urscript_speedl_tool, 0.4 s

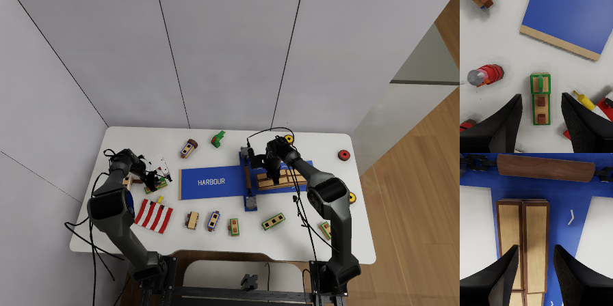R 165 1020 467, 0 100 0, -13 0 99, 41. L -307 1006 439, 23 97 12, 45 0 -89, 45. Camera 1089, 0 88 48, 100 0 0

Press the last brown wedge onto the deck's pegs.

speedl(in_tool([0.000, -0.001, 0.000, 0.00, 0.00, 0.00]), a=5) # right
rq_move(152) # right
speedl(in_tool([0.000, 0.000, 0.000, 0.00, 0.00, 0.00]), a=5) # left
rq_move(136) # left
